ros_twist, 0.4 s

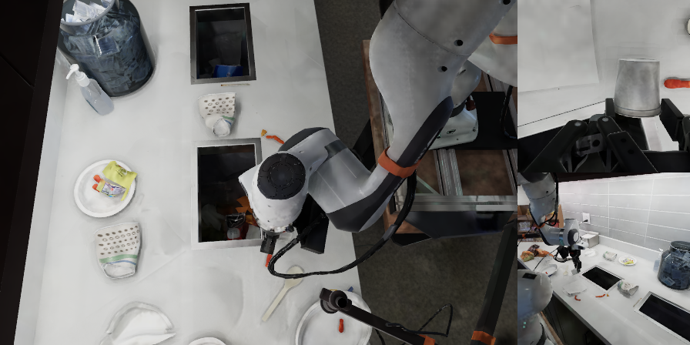R 399 317 65, 0 1 -100, 25 97 1, 48. Camera 431 499 904, 0 -36 -93, -100 0 0

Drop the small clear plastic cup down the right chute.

twist: {linear: {x: 0.000, y: 0.001, z: 0.002}, angular: {x: 0.00, y: 0.00, z: 0.00}}
gripper: {position: 0.047}
